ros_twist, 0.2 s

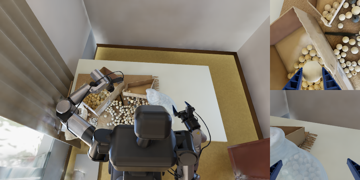R 334 -305 236, 92 29 -28, 31 -95 2, 101. L 470 237 262, 35 -13 -93, -88 -39 -28, 28. Camera -102 42 1315, 46 0 -89, 2 -100 1

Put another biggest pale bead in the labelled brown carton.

right_twist: {linear: {x: 0.000, y: 0.000, z: 0.000}, angular: {x: 0.00, y: 0.00, z: 0.00}}
right_gripper: {position: 0.101}
left_twist: {linear: {x: 0.150, y: 0.210, z: -0.225}, angular: {x: -0.05, y: -0.13, z: 1.02}}
left_gripper: {position: 0.022}
